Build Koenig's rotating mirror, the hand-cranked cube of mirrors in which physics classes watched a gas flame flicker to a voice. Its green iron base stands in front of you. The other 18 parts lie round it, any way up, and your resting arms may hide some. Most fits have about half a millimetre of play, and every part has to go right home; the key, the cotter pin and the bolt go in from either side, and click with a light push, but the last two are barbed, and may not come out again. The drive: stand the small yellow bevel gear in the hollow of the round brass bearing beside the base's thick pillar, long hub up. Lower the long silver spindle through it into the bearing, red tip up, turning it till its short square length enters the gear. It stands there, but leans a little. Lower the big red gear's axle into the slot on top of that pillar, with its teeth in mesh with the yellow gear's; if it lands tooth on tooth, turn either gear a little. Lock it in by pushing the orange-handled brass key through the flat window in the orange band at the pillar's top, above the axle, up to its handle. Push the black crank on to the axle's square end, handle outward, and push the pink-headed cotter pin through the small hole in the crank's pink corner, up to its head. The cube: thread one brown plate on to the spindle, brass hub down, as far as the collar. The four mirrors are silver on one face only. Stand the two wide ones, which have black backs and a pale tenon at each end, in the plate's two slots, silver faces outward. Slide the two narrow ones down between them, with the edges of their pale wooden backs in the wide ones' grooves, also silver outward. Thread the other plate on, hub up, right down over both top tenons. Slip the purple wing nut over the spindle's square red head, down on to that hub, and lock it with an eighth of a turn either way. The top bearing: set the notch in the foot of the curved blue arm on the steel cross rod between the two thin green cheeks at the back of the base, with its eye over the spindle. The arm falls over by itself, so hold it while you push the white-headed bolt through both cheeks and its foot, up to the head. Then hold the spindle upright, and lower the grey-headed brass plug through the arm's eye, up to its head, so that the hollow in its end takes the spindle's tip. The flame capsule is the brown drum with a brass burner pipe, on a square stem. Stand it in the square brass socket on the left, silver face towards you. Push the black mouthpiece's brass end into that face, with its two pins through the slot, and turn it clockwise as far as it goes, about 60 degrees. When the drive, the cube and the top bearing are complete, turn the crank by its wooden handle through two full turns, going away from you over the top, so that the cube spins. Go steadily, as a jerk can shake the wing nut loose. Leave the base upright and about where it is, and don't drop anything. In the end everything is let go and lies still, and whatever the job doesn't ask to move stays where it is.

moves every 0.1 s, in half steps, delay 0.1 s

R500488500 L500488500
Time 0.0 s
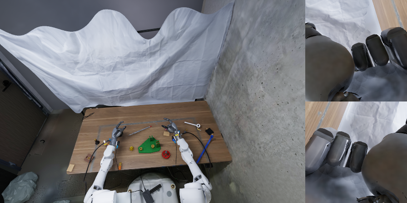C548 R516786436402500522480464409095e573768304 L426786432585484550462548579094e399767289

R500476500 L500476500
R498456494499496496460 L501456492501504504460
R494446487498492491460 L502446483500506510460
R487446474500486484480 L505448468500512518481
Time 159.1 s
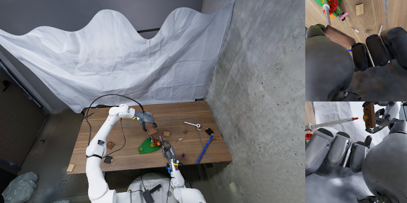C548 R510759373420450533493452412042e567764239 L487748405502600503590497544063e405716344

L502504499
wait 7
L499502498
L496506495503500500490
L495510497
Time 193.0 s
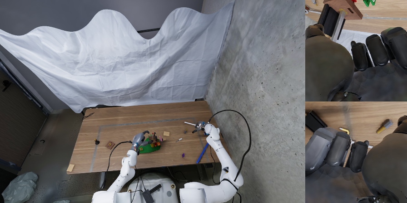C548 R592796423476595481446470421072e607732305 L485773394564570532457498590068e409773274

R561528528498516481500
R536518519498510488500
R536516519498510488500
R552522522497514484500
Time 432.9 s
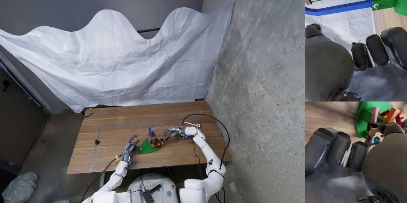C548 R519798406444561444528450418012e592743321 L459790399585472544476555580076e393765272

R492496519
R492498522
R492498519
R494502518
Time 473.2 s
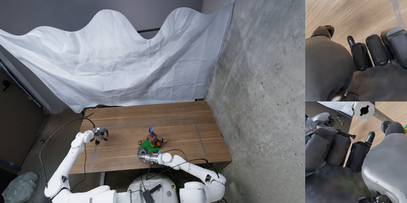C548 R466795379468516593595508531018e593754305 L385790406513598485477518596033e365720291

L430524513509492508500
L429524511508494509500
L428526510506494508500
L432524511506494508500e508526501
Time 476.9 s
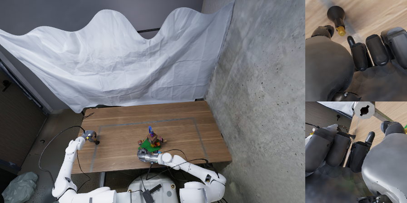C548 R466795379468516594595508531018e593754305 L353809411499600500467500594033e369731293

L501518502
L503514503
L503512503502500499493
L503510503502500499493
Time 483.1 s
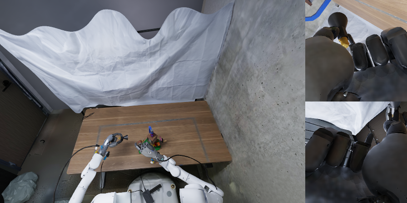C548 R462757372445525579527596488028e586764289 L429768393589533530463516592016e379749255

R485488517488508520500 L566472483507498471490
R486490514490508519500 L563476482506500472490
R488492510493506513500 L557478485505500478490
R489496506495502507500 L547480488503498482490
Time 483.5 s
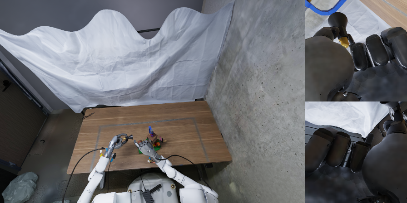C548 R459754375446524581514597481028e579769287 L441763390593515533465518592016e385755252

R494498505497502505500 L541482490503498485490
R495500504 L532488492503500487490
R495500504 L526492491502500490490
R497500503498500501500 L519492495502500493490
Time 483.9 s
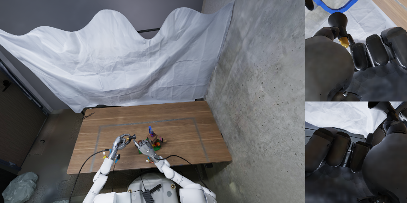C548 R458753376446524581511597479028e576770287 L448760388594506534466520592016e389758250

L517492496502500493490
L516494497502500493490
L517492496502500493490
L516492497502500493490
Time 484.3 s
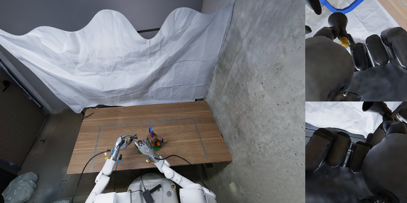C548 R458754376446524581510597478028e576771287 L450759387594501534466521592016e391759250

L516492497
L512494498
L506496501
hold
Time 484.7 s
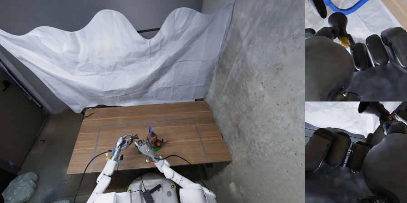C548 R458753376446524581510597478028e576771287 L452758386594498534467521592016e392760250

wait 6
R497504505
R492508512
R484512521501500502500
R482510525
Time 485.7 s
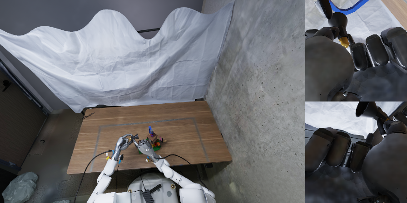C548 R457755378446524581510597478028e575771288 L453758387594498534467520592016e392760250

R487508519
R490504516
R489504514
R489502514
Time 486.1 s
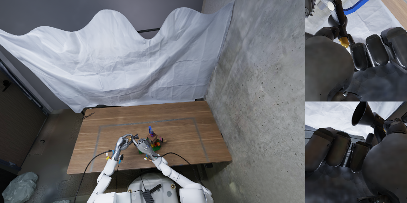C548 R454757382446524581510597478028e571772291 L453758387594498534467520592016e392760250

R492500512
R492500512
R492502512
R494500508
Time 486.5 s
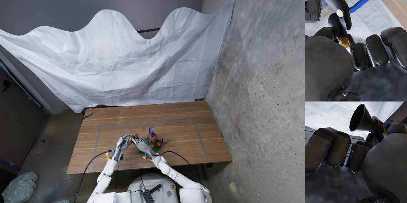C548 R452757385446524581510597478028e569773293 L453758387594498534467521592016e392760250

R495500507
R495500507
R497500503501500502471
R500498500501500502471
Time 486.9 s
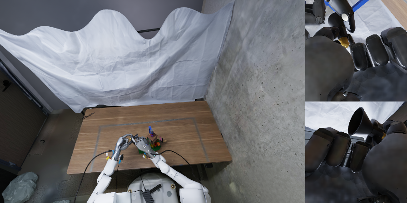C548 R451758386446523581510597478023e567773294 L453758387594498534467521592016e392760250

R502500499501498502485
R502500499501498502485
R500500500500500500485
hold
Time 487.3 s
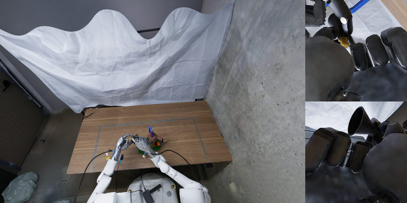C548 R451758386445523581509597479017e567773295 L453758387594498534467521592016e392760250

hold
hold
hold
L499498498502498499517
L499498498502500499517
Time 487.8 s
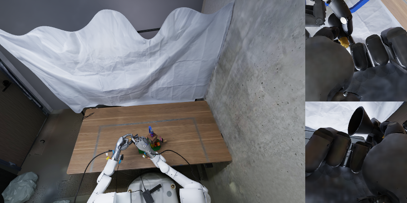C548 R451758386445523581509597479017e567773295 L453758387594498534467521592016e392760250

L500500500500500500515
L502506499
L503504497
L503502497
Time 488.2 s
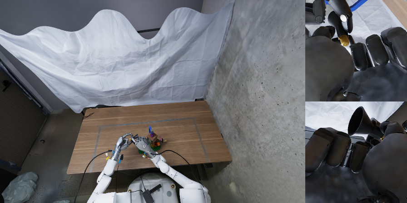C548 R451758386446523581509597479017e567773294 L452757387594498535466520592029e392760250

L504502499
L504504499
L503504497
L503504497
L503504497
L503504497
L505504496
L503504497
L503504497
L503504497
L503504497
L503504497
L503502497
L502502499
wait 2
L496500498
L489500496
L470500491
L455500485
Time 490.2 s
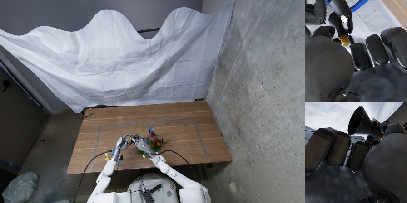C548 R451758386446523581509597479017e567773294 L451757386594498534467520592029e391759249

R496498508496500501490 L449496482501498502500
R492498519488500502490 L454488478501496504500
R485494535478498502490 L470476478503494507500
R480488545471498503490 L485464479506494511500
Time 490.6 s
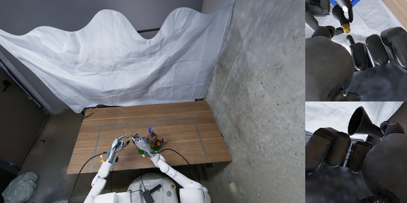C548 R450759389445528579509596472017e566773295 L443756382594499535465519592029e389755244

R478482546467498504490 L495454475510494518500
R474482541464496503490 L496446473512492524500
R473482537463496505490 L496440470514488527500
R477480535464498503490 L495438468517486530500
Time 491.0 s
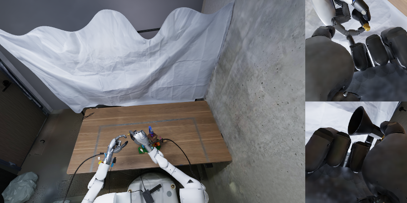C548 R446759398443547568508585448017e563773299 L442747377591509541459507591029e387750238

R476478530465498505490 L495440468517486530500
R477478529464498506490 L494444471517486530500
R479480528463498505490 L494448474518486532500
R479480525464498503490e472492536 L493452475518486532500
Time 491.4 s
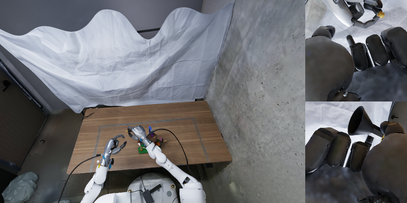C548 R441758403441563551507567426017e558773304 L441736372583523551451486586029e386743230

R478478520465498505490 L492456478517486530500
R477480519465498505490 L492460481517486530500
R476480515463498505490 L493464482518486532500
R479480515463498505490 L492468484518486532500
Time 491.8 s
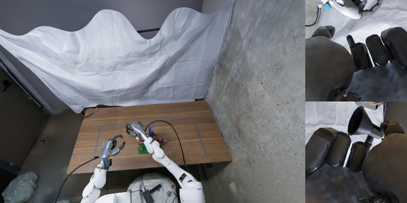C548 R437757407439573531507545411017e551772309 L440728367571534562449464578029e387739225

R479480509463496505490 L491472486517486530500
R479482509464498503490 L490474488517486530500
R479484506464498503490 L491480489517486530500
R478484502463498505490 L492484491517486530500
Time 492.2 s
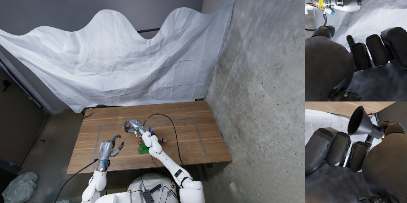C548 R434756408437577509509518402017e543769315 L439723365556540573453443567029e389735221

R482484500463498505490 L492488494517486530500
R480484498463498505490e469472541 L493492495517486530500
R479484494463498505490e470470542 L493498498516486529500
R482486491463498502490 L494502499516486529500
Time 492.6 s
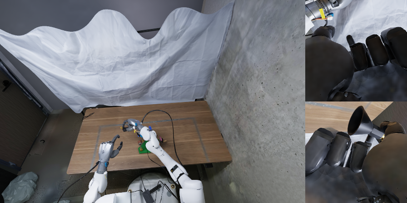C548 R430755407435575486510491401017e536765322 L437721364538541583462425555029e389734219

R480486485461496503490 L494506502517488530500
R480484485463498505490 L493510503516488529500
R482486481463498505490 L489514506516486529500
R481486477461498503490 L491516508517486530500
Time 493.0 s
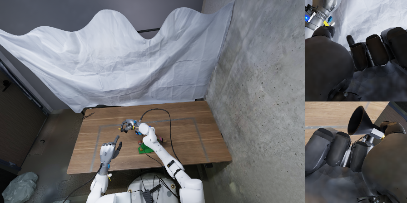C548 R427754404434566465512464408017e530759328 L436722364521537590476412542029e389734220

R483488475461498503490 L492522512517486530500
R482486471461496503490 L490526513516486529500
R485488466464496503490 L491528515516488529500
R485488463466498502490 L491532518517488530500
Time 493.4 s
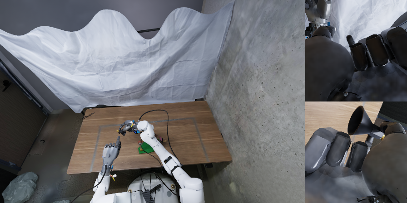C548 R424753398434553447515440421017e525754332 L434726366504529596494405529029e389739223

R489492468474498503490 L490536519518486529500
R491492476483498501490e503488513 L489540522518486529500
R496496488493500501490e509492511 L489544524517486530500
L486548527517486530500
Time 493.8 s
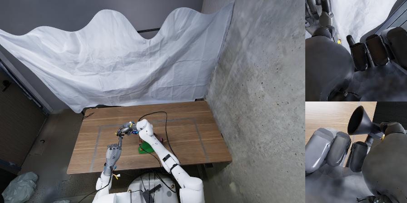C548 R422752392434542438517428433017e524751334 L433733369490516598514403517029e392746227

L486552530518486529500
L486554530517486527500
L490536523511490517500
L492528519506494511500
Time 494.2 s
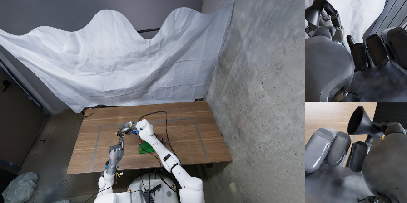C548 R422752392433542439517428433017e524751335 L431743374479502598533406509029e396755233

L495526517507494512500
L493528516506494511500
L494522515506496508500
L496516511505496506500
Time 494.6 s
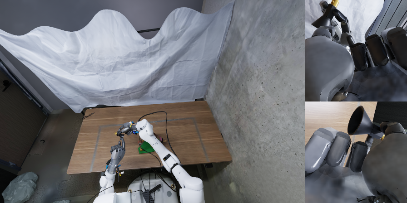C548 R422752392433542439517428432017e524751335 L430749377476496597540409506029e398759237

L496510508504498505500
L498508507
L496508508503498503500
L496510508504498505500
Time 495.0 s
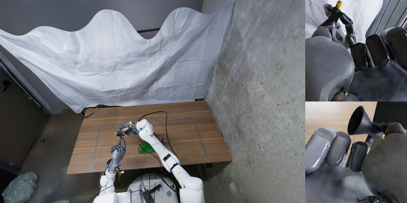C548 R422752392433542439517428432017e524751335 L430752378475493597543410505029e399761239

L498510507504498505500
L498506507
hold
hold
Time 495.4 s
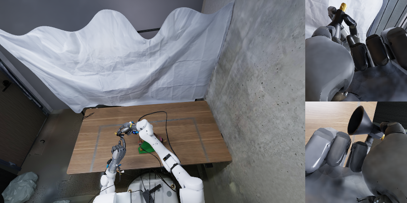C548 R422752392433542439517428432017e524751335 L429754379474492596545411504029e400762241

hold
hold
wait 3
L498500507
L497500515502498499500
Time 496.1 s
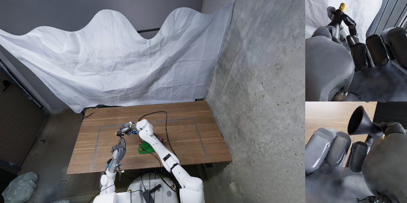C548 R422752392433542439517428432017e524751335 L429753379474491596545411504029e400762242

L493500529
L491500536503500500500
L491500528
L493500523
